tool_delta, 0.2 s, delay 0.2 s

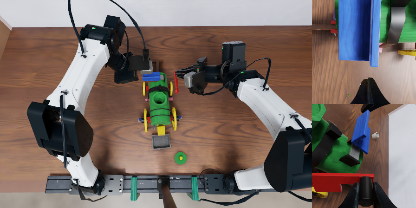R 87 585 325, -87 41 26, -14 -73 67, 11. L -79 607 318, 37 93 1, 6 -1 -100, 0. Camera 794, 0 94 34, 100 0 0

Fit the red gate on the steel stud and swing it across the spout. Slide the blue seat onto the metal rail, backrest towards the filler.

R500500500500500500489 L505491510500500502500
